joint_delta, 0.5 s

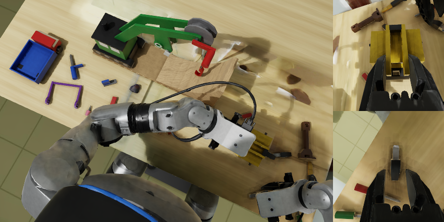R joints -18 -70 42 23 -5 -48 68, 154 -261 26, -22 31 -93, 82 57 0, 27. L joints -43 12 -53 0 -9 36 -37, 238 -148 95, 7 -85 -53, -98 5 -20, 28. Camera 107 -5 712, 19 9 -98, 43 -90 0

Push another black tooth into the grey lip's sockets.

R498529507533466487482502 L500500500500500500500489
